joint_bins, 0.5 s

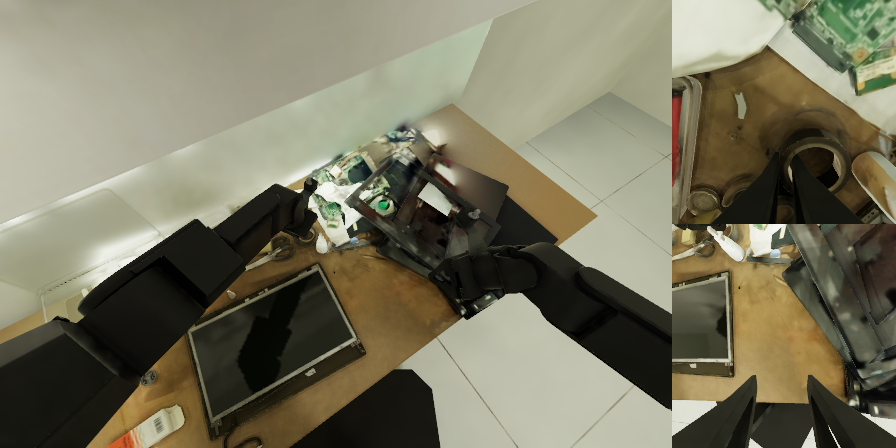R joints -4 43 39 -109 -57 -13 52, 415 -171 164, 26 45 -85, 40 -86 -33, 39. L joints 32 -10 -46 46 31 -1 -57, 589 120 21, 15 -7 -99, -46 -89 0, 10. Torso joints 0. Base. Camera 217 26 694, 50 0 -86, 0 -100 0

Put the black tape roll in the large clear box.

128 128 128 128 128 128 128 103 126 106 135 195 132 147 83 8 128 128 128 128
